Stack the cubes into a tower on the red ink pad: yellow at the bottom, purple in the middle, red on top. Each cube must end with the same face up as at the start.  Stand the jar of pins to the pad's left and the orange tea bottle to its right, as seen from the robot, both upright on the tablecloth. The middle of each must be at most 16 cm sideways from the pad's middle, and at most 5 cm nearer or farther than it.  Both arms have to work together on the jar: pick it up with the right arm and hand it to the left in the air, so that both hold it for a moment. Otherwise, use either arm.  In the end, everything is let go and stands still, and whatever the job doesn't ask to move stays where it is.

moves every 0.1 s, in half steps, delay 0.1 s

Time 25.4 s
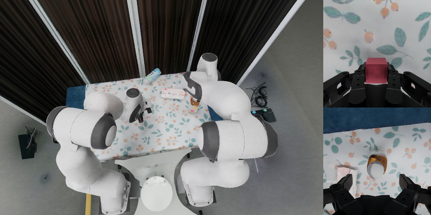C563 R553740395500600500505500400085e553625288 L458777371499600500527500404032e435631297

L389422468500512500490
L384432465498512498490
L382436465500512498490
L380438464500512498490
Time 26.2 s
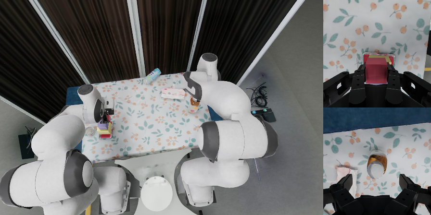C563 R553740395500600500505500400085e553625288 L408749357500600500510500400032e426625259

L453504487500514502490
L486512496500508502490
L495506503
hold
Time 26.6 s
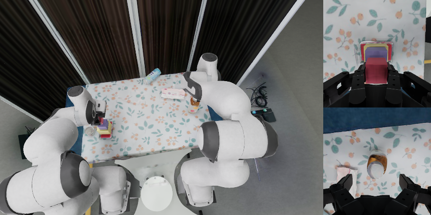C563 R553740395500600500505500400085e553625288 L402750355499600500504500400032e425625257

hold
hold
R500518500500500500479 L500518502
R502534500500500500479 L500536500
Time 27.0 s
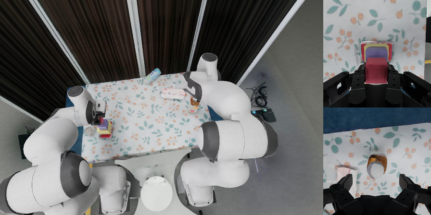C563 R553740395500600500505500400082e553625290 L402750356499600500504500400032e425625258

R502552502500500500482 L502538500
R501556504500500500492 L502526502
R499544504 L502506502500500498539
R498534502 L500504500500498498539
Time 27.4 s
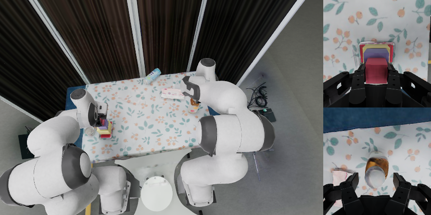C563 R554750395501600500505500400064e553626294 L402756356499600500504500400032e424625262

R497516504500500500460 L500502500500500498539
R498506502500500500460 L502502502500500500531
R500500502500500500460 L502502502500500500522
R500500502500500500460 L502502502500500500513
